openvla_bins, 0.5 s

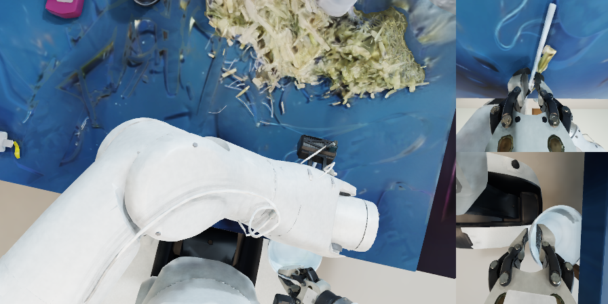R 127 275 933, -62 -33 71, 22 -94 -24, 15. L 152 92 853, -4 -4 100, 98 22 4, 9. Camera 855, 4 4 -100

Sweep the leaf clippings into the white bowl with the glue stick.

128 128 128 128 128 128 0 123 127 128 129 127 129 0
